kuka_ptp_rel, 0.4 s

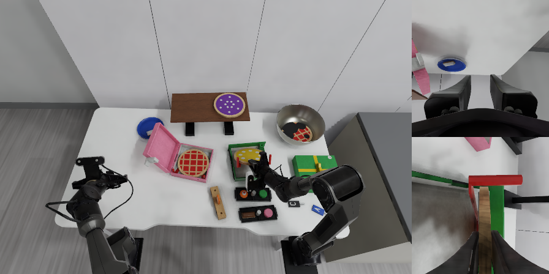R joints 22 100 -19 -6 -45 -75, 318 -158 89, 75 41 -51, 55 5 84, 10. L joints 34 46 -26 -29 37 43, 219 374 209, 66 14 -74, -15 99 5, 25. Camera -131 37 982, 54 -1 -84, -1 -100 0

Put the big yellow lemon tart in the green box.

R: PTP_REL {A1 -0.19, A2 2.05, A3 0.30, A4 -0.94, A5 -2.14, A6 0.35}
R: GRIP(0.0)
L: GRIP(25.3)
